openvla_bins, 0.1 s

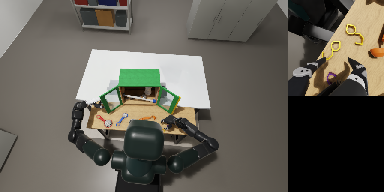R 163 259 1252, -32 61 72, -49 -76 42, 46, tips 21 63 204, 17 127 203, 3 69 135, -20 76 137, -43 84 138. L -316 80 1229, 84 49 22, 35 -82 46, 18, tips 7 97 182, 10 135 180, 20 97 133, 42 104 129, 65 111 125. Camera 1277, 2 -49 -87

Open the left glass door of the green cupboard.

128 128 128 128 128 128 137 128 128 128 128 128 128 128 128 128 128 128 128 128 128 128 127 127 129 127 127 129 121 128 124 129 128 129 128 128 128 128 128 128 128 128 128 128
